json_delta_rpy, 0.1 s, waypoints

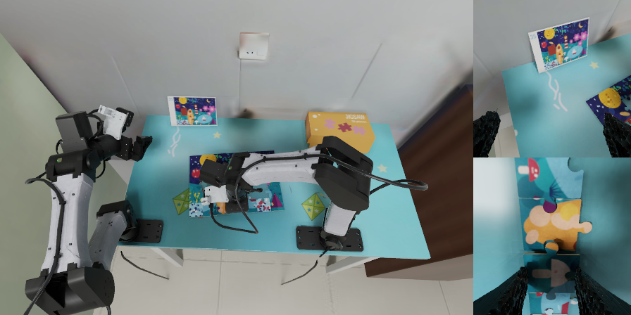R 93 -16 23, 1 3 -100, 99 12 2, 44. L 231 282 198, 76 -33 -57, -39 -92 1, 94. Camera -195 -25 826, 50 1 -87, 4 -100 1

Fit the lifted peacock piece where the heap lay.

{"right": {"position": {"x": -1.2, "y": 1.0, "z": 0.0}, "rotation": {"roll": 0.1, "pitch": 0.0, "yaw": -0.1}, "grip": 0.33}, "left": {"position": {"x": -0.1, "y": -0.1, "z": -0.1}, "rotation": {"roll": 0.1, "pitch": -0.3, "yaw": 0.1}}}
